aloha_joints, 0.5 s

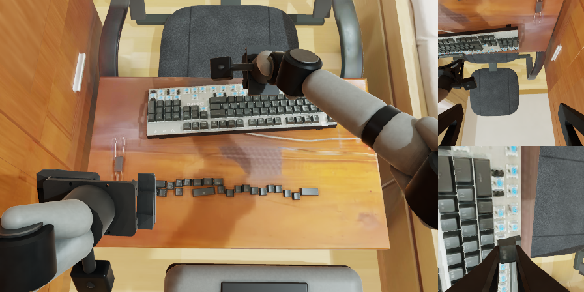R joints -57 2 -64 -53 -3 27 -48, 578 44 89, 21 26 -94, 97 6 24, 15. L joints 46 78 109 -142 22 -68 -92, 277 247 350, 57 1 -82, 2 100 2, 89. Camera 148 95 852, 34 2 -94, 2 -100 -1
[0.801, 1.365, 1.906, -2.476, 0.378, -1.186, -1.601, 0.99, -0.986, 0.034, -1.120, -0.922, -0.059, 0.469, -0.836, 0.16]

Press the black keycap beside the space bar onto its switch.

[0.801, 1.365, 1.906, -2.476, 0.378, -1.186, -1.601, 0.99, -0.879, -0.230, -0.707, -0.514, -0.533, 0.249, -0.949, 0.10]
